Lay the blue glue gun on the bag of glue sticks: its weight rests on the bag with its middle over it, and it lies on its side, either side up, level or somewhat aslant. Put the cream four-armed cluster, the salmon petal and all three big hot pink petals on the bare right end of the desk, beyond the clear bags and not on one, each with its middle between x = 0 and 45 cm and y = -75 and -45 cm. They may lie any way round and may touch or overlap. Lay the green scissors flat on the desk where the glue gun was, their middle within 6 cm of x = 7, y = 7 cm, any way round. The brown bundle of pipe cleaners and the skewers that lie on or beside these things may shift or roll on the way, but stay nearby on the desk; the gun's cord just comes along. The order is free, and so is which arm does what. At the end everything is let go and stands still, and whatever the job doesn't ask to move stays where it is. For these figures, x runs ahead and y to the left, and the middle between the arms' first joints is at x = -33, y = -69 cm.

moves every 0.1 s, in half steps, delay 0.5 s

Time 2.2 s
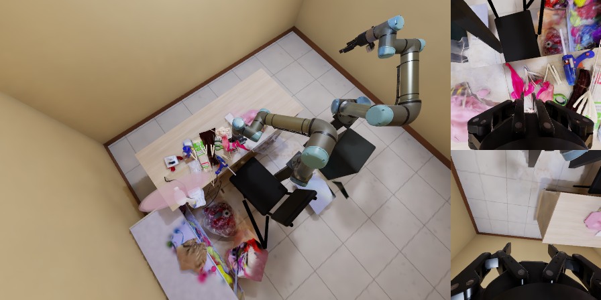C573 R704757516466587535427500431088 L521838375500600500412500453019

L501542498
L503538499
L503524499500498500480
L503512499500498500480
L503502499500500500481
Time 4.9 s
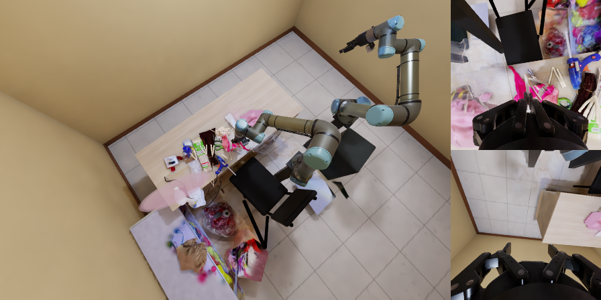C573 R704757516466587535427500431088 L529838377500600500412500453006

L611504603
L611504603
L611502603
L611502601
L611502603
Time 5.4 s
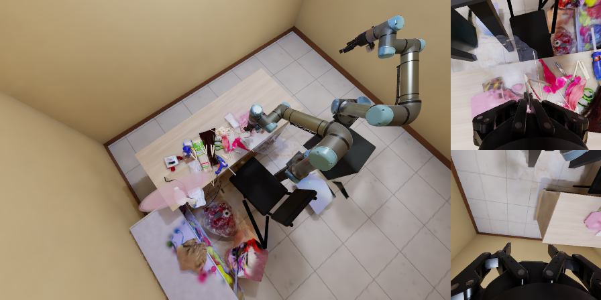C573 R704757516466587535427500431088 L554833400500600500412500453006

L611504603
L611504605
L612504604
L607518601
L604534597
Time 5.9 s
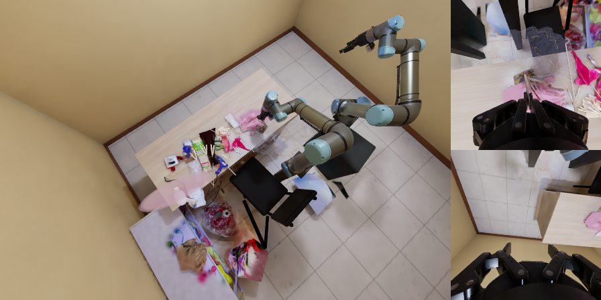C573 R704757516466587535427500431088 L579833423500600500412500453006

L578572574
L556600553
L525596525
L517574514
L507550504
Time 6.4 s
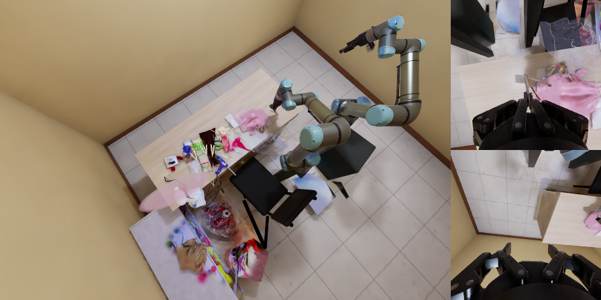C573 R704757516466587535427500431088 L604836447500600500412500453006

L504546500
L501526498499500502520
L501514498499500502520
L500502500500500500520
L498502499498500499508
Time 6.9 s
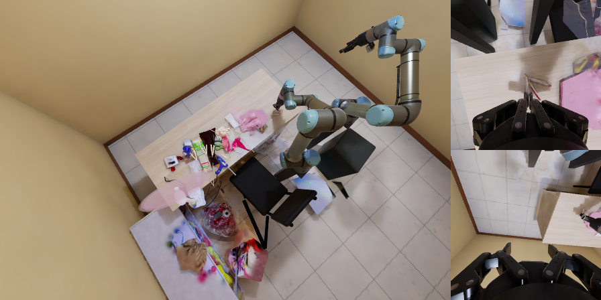C573 R704757516466587535427500431088 L612854454500600500412500453006

L500502500
hold
L497476496
L495450493
L476414478
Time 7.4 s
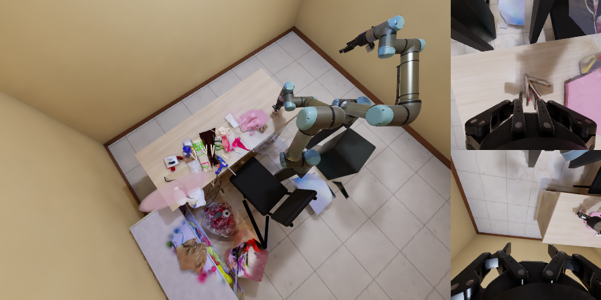C573 R704757516466587535427500431088 L612857454500600500412500453026

L458398464
L428412436503494499527
L411440420501488498527
L396478406500486500526
L395494405500488500512
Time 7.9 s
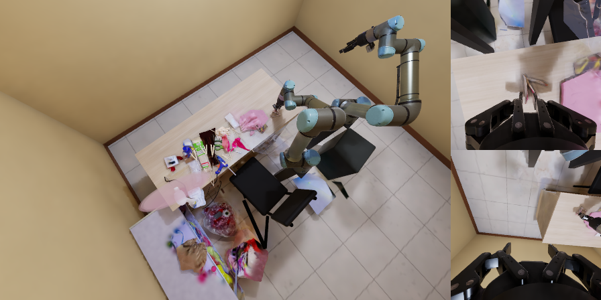C573 R704757516466587535427500431088 L611850452500600499412499453026

L394506402500488500500
L394504402500488500500
L396504403500488500500
L394504402500488500500
L394504402500488500500
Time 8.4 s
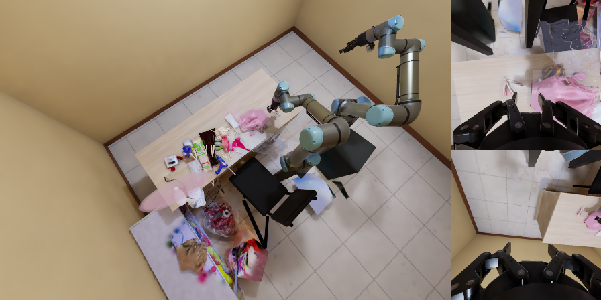C573 R704757516466587535427500431088 L588837433500600500416500446053

L394504402500488500500
L393504404500488500500
L393504404500488500500
L393504404500488500500
L393504404500490500500
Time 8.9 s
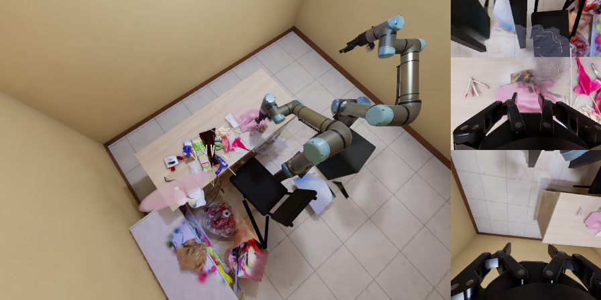C573 R704757516466587535427500431088 L566838412500600500421500438053

L402504413500490500500
L411504420500490500500
L439504444501492498500
L459502462
L483502484
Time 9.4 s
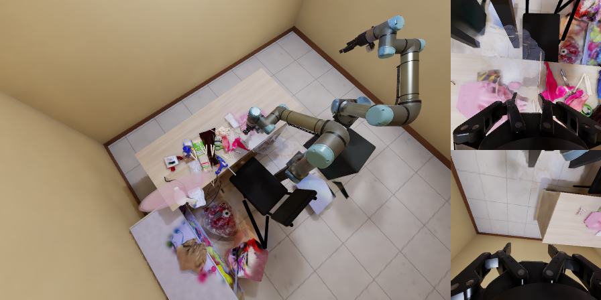C573 R704757516466587535427500431088 L542838390500600500427500431053

L492502493
hold
hold
hold
hold
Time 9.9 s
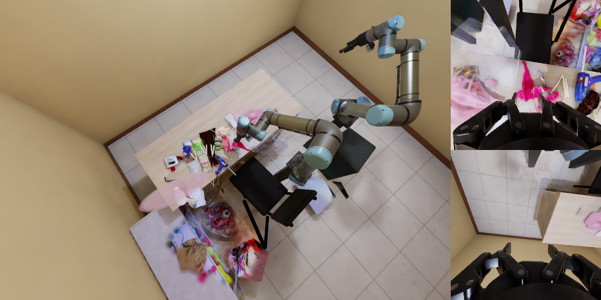C573 R704757516466587535427500431088 L528839378500600500431500428053

hold
L506524494
L510548490
L517580484
L515594485
L510586490
L505570496
L503548499
L503544499
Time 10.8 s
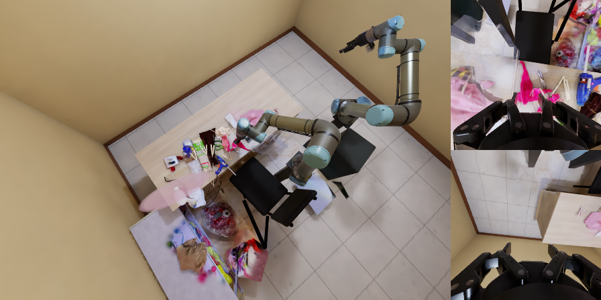C573 R704757516466587535427500431088 L529846377500600500431500428053

L503524499498500499460
L503512499498500499460
L501502498500500500460
L501500498500500500465
L501500498500500500464
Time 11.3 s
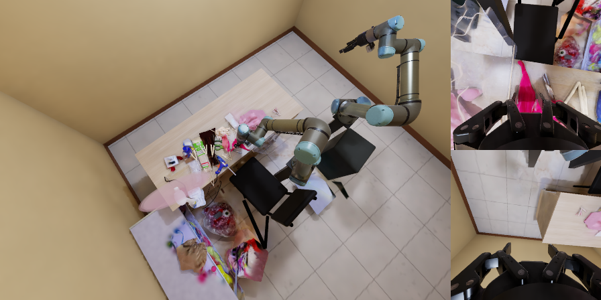C573 R704757516466587535427500431088 L530861375500600500431500428053

L504502497498500499464
hold
L501488498
L501474498
L500446500
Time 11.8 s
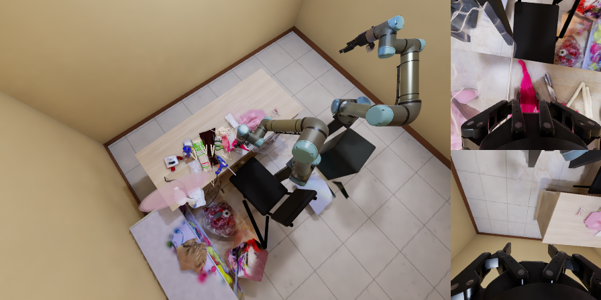C573 R704757516466587535427500431088 L531863375500600500431500428035

L500428500
L500430500
L500442500
L500470500
L500484500
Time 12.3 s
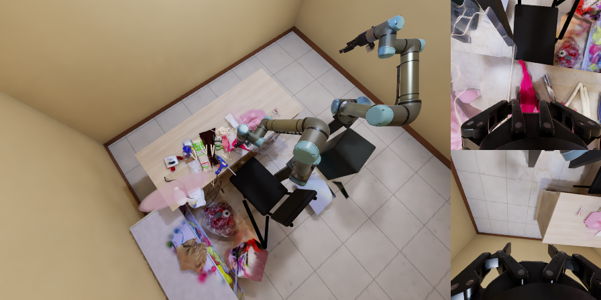C573 R704757516466587535427500431088 L531859375501600500431500428035

L500498500
hold
L510484519
L521468536
L541450572
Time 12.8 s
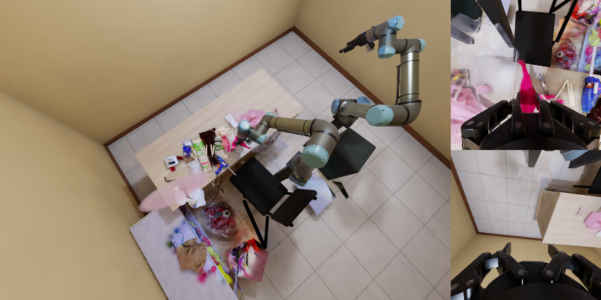C573 R704757516466587535427500431088 L531848375501600500431500428035

L553442592
L565450615
L568460618
L571480625
L571490625
L573500626
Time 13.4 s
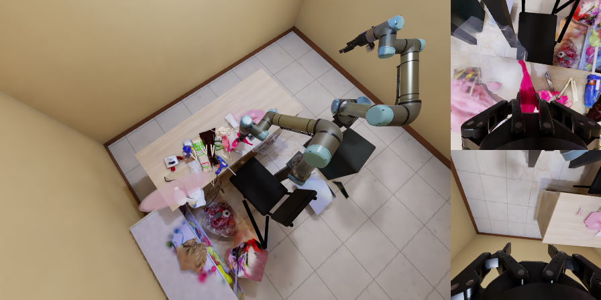C573 R704757516466587535427500431088 L537841386501600500431500428035

L573502626
L573504626
L573504626
L572504623
L571504625
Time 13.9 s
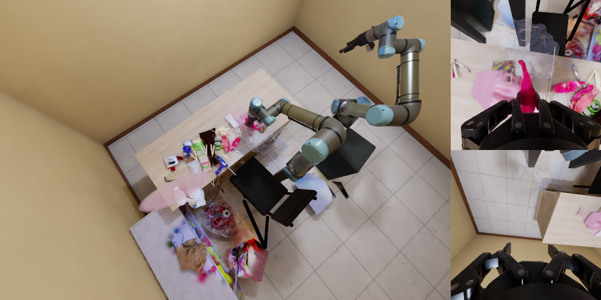C573 R704757516466587535427500431088 L553835415500600500431500428035

L571504625
L573504626
L568532614
L562562604
L543594573
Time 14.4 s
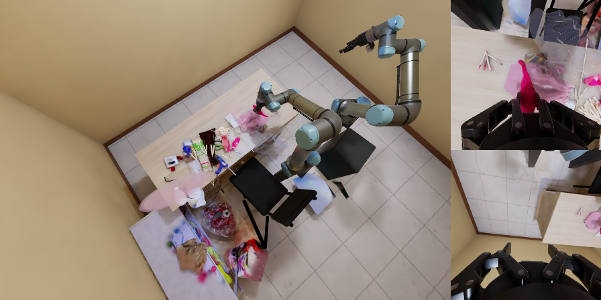C573 R704757516466587535427500431088 L570836444500600500431500428035

L528604549
L513590523
L509568512
L503546504
L503542499
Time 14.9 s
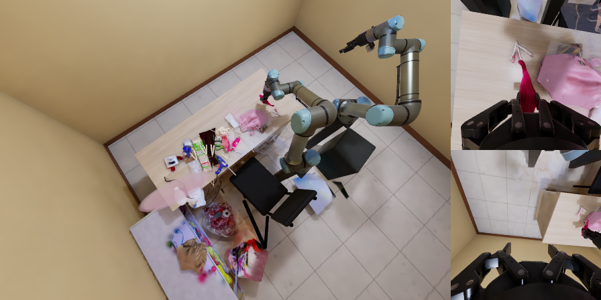C573 R704757516466587535427500431088 L585845469500600500431500428035

L501526498499500502517
L501514498499500502517
L499504497500500500517
L499504497500500500511
L499502497
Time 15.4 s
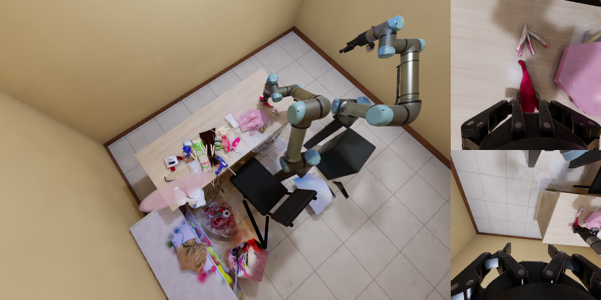C573 R704757516466587535427500431088 L586860473500600500431500428035

hold
hold
hold
hold
hold
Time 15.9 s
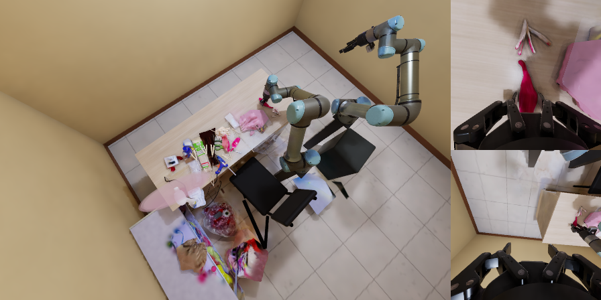C573 R704757516466587535427500431088 L586862473500600500431500428052

L500476496
L497450494
L485406485
L473382479
L450388453500508500500
L431410433500516500500
L411450411500526500500
L403474402503532499500
L398494395501534498500
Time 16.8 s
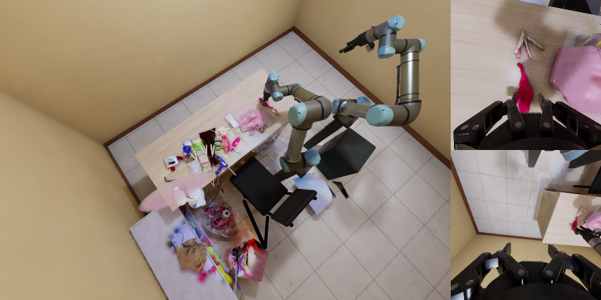C573 R704757516466587535427500431088 L584848470500600499431499428052

L397496397502532501500
L398498398500530500500
L398498398500528500500
L398498395500528500500
L398496398502530501500
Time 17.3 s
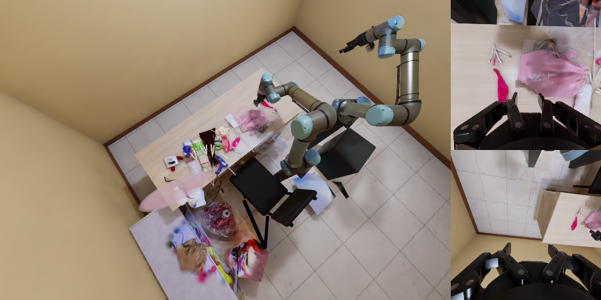C573 R704757516466587535427500431088 L565837451500600500418500443052

L397496397502530501500
L397498397500530500500
L397500397500528500500
L398500398500530500500
L398498395500530500500
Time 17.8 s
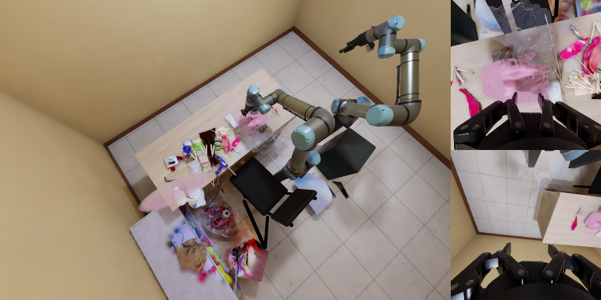C573 R704757516466587535427500431088 L542837426500600500407500464052

L397498397500530500500
L405500406500526500500
L416500416500524500500
L442500439500516500500
L459500458500512500500
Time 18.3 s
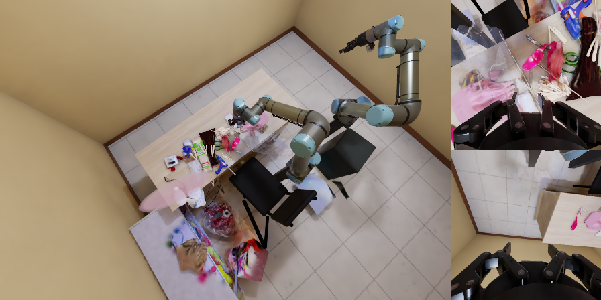C573 R704757516466587535427500431088 L518836403500600500401500487052

L483500484
L492500493
hold
hold
L495520509500494500500
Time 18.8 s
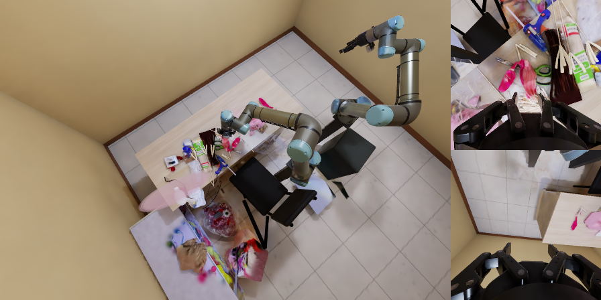C573 R704757516466587535427500431088 L502836386500600500400500503052

L491542518500488500500
L490570522500486500500
L493582517500488500500
L497574510500494500500
L498560504
L500544500
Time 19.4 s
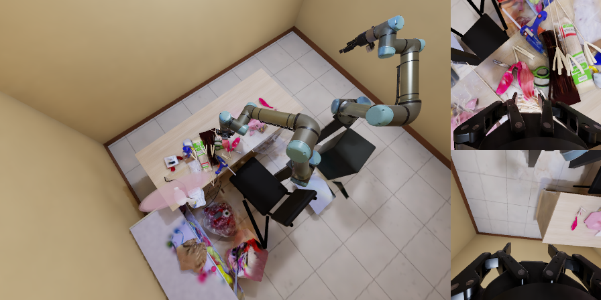C573 R704757516466587535427500431088 L500840386500600500400500501052

L500538500
L500522500500500500460
L500510500500500500460
L500502500500500500460
L500502500500500500466
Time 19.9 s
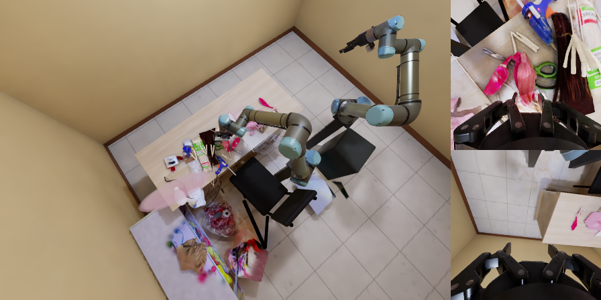C573 R704757516466587535427500431088 L499855388500600500400500496052

L500502500500500500469
L500502500500500500469
L501488498500500500469
L501474498
L500446500
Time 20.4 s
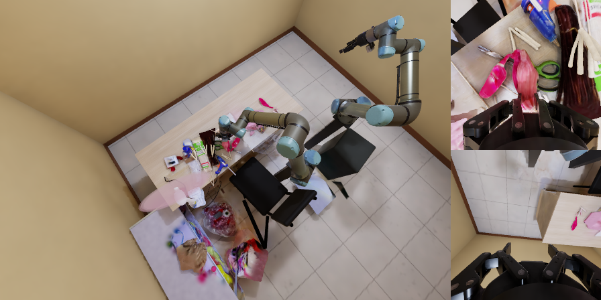C573 R704757516466587535427500431088 L499857388500600500400500496031

L497426501
L497426501
L499440502
L497466501
L497482501
L497494501
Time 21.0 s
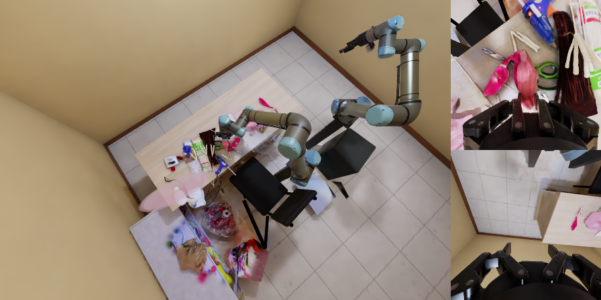C573 R704757516466587535427500431088 L499850388500600500400500496031

L500496500
hold
hold
L513488523
L525478546
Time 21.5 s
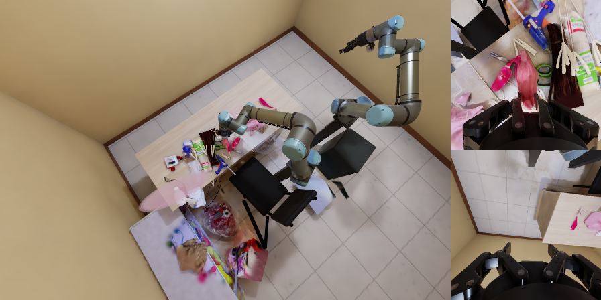C573 R704757516466587535427500431088 L499843388500600500400500496031

L548468585
L560466607
L570472627
L571480629
L573490630
L574494633
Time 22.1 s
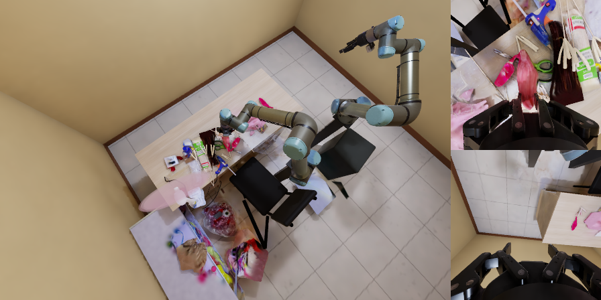C573 R704757516466587535427500431088 L503839395500600500400500496031

L574498633
L572502632
L573504630
L573504630
L575504631
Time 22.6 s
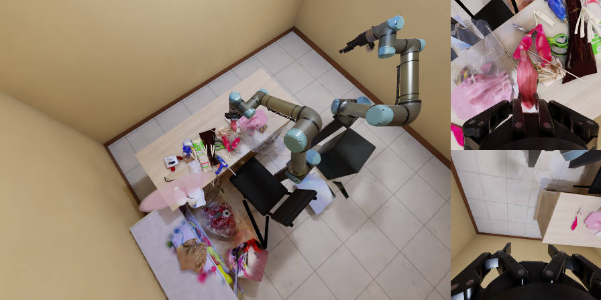C573 R704757516466587535427500431088 L520835425500600500400500496031

L574502633
L574504633
L574504633
L573504630
L573502630
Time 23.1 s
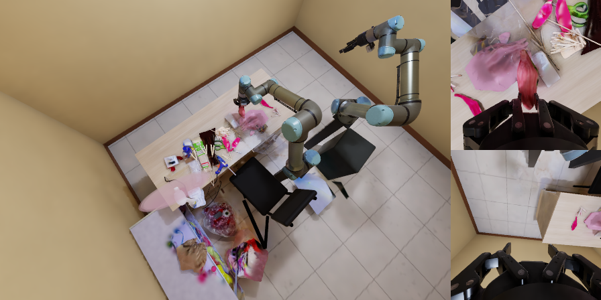C573 R704757516466587535427500431088 L537836455500600500400500496031

L571524625
L569544621
L550582588
L533602561
L516596529
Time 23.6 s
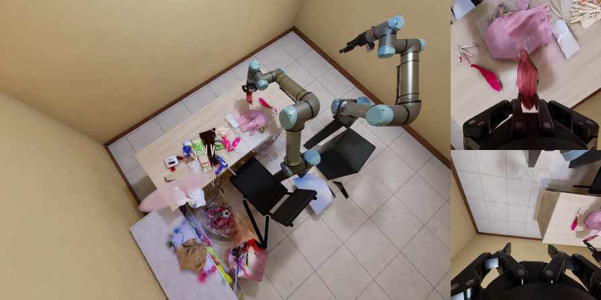C573 R704757516466587535427500431088 L554836486500600500400500496031

L513574518
L505550507
L504546502
L500528500500500500517
L501514498500500500517
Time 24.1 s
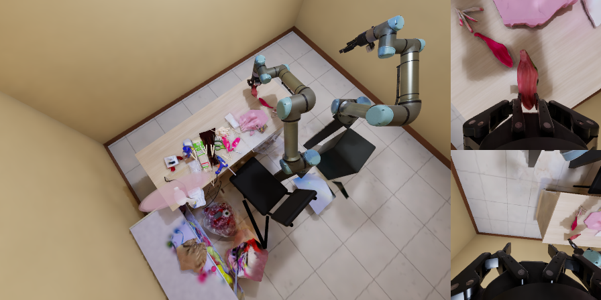C573 R704757516466587535427500431088 L564853505500600500400500496031

L500504500500500500517
L501504498498500499510
hold
hold
L499476497
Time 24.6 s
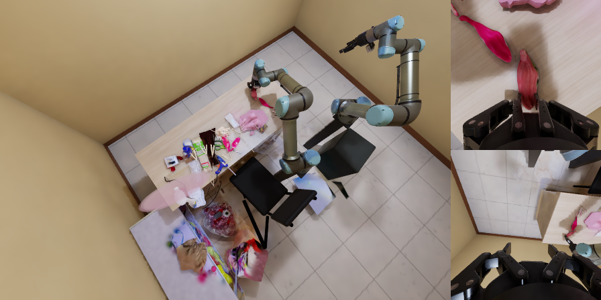C573 R704757516466587535427500431088 L565860506500600500400500496037

L498452495
L490410481
L483386468
L465392434502496501492
L454414409502494501492
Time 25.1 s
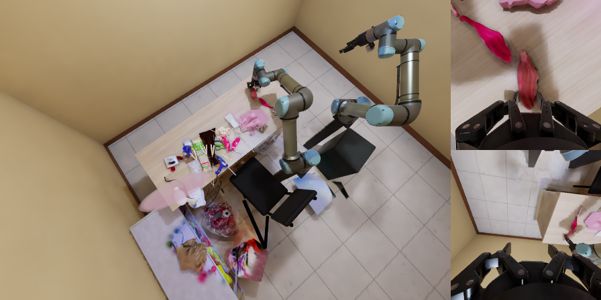C573 R704757516466587535427500431088 L565860505500600499400500496048

L443454383500490500492
L441478377500488500500
L439496372500486500500
L439498374502488501500
L437498373500490500500
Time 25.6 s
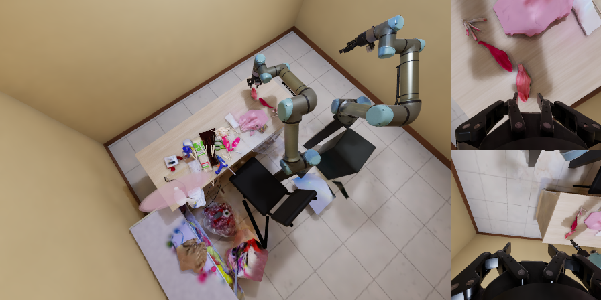C573 R704757516466587535427500431088 L559840494500600499400500494040

L437498373500490500500
L438498371500490500500
L439498372502488501500
L439500372500488500500
L439500374500488500500
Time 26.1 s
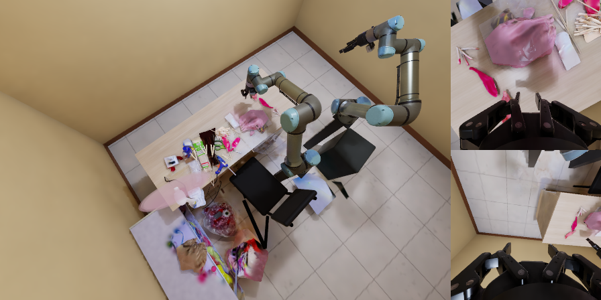C573 R704757516466587535427500431088 L546837466500600499401500485040

L439500374500490500500
L437498373502490501500
L438498371500490500500
L438500371500488500500
L439500372500488500500
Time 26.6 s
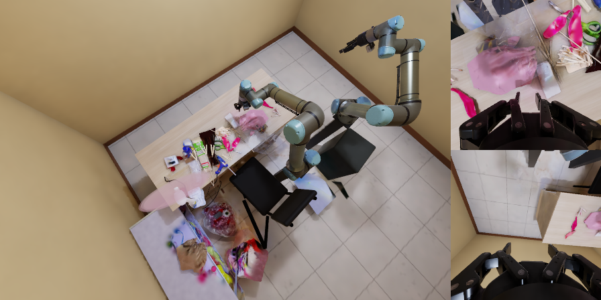C573 R704757516466587535427500431088 L531837436500600499403500476040

L439500372500488500500
L439500372500490500500
L439500372500490500500
L446500389500492500500
L452500404500492500500
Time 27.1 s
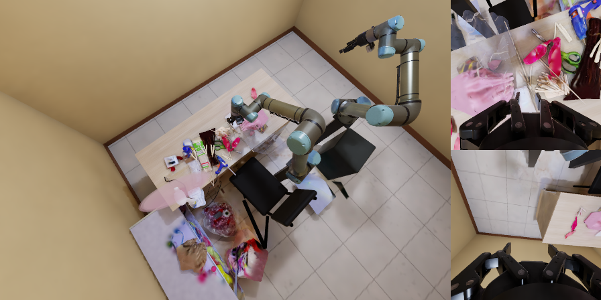C573 R704757516466587535427500431088 L517838407500600499405500467040

L469502436
L480502457500496500500
L492502485
L495500493
hold
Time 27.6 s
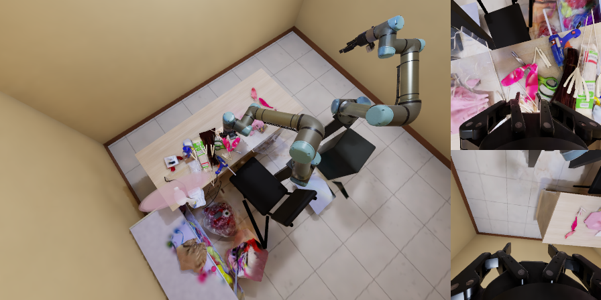C573 R704757516466587535427500431088 L504837380500600499408500461040

hold
hold
hold
L508512486
L514526474500498500500
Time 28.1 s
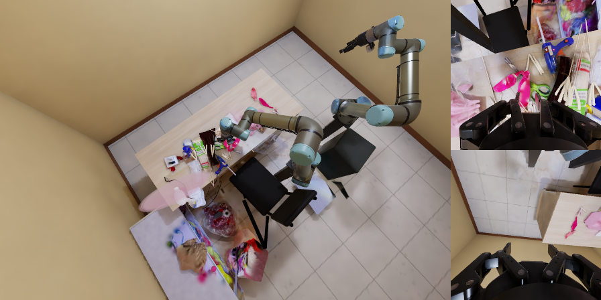C573 R704757516466587535427500431088 L502838375500600499409500459040

L526546452500496500500
L529554443502494501500
L523564453
L513568475
L506560494
L504550497
L501536498
L501534498
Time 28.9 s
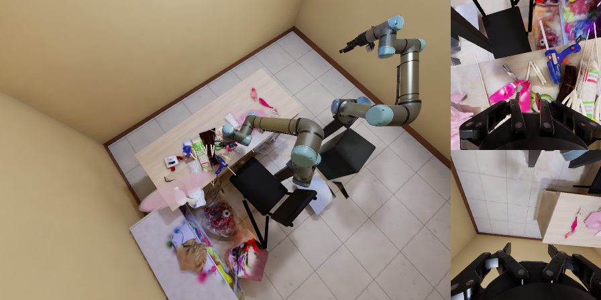C573 R704757516466587535427500431088 L506849365500600500410500456039

L503520499500500500460
L502510501500500500460
L502502501500500500462
L502500501500500500478
L502500501500500500479
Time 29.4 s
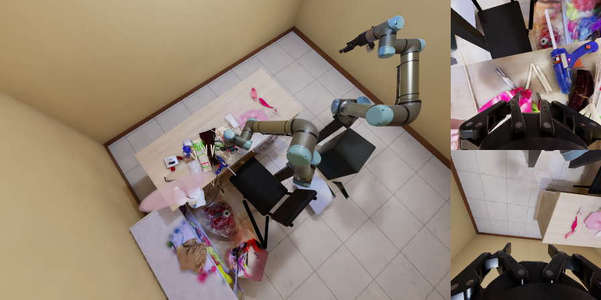C573 R704757516466587535427500431088 L507858364500600500410500456039

L502500501500500500479
L502492492
L502484483
L502474479
L502470479
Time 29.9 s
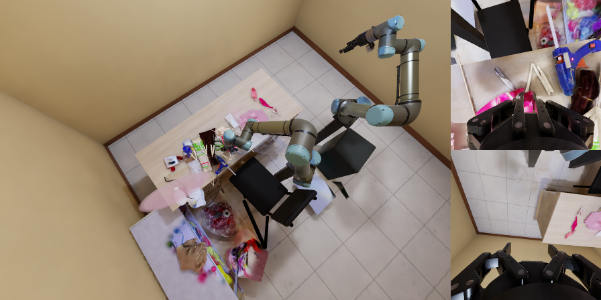C573 R704757516466587535427500431088 L507860364500600500410500456021

L504454484
L505442487
L507440492
L506448494
L502468496
L498484499
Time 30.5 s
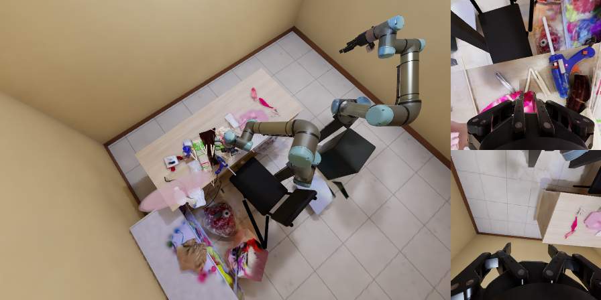C573 R704757516466587535427500431088 L508854360500600500410500456021

hold
hold
hold
hold
L520486513
